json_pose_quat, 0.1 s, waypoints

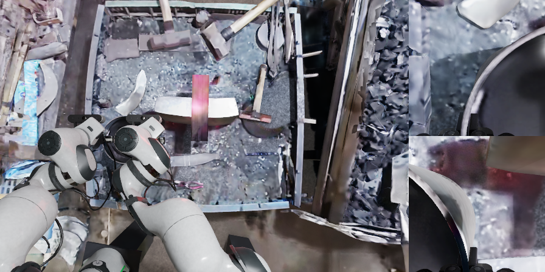R 525 215 157, 5 2 -100, 17 -99 -1, 6. L 500 409 158, 11 -1 -99, 18 -98 3, 8. Camera 506 -10 1160, 8 1 -100, 17 -99 0
{"right": {"position": [0.525, 0.215, 0.157], "rotation": [0.008, -0.996, -0.083, -0.025], "gripper": 0.006}, "left": {"position": [0.500, 0.409, 0.158], "rotation": [0.011, 0.995, 0.089, 0.054], "gripper": 0.008}}

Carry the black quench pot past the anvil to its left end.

{"right": {"position": [0.515, 0.214, 0.125], "rotation": [0.003, -0.997, -0.081, -0.012], "gripper": 0.000}, "left": {"position": [0.499, 0.405, 0.126], "rotation": [0.006, 0.996, 0.077, 0.033], "gripper": 0.000}}
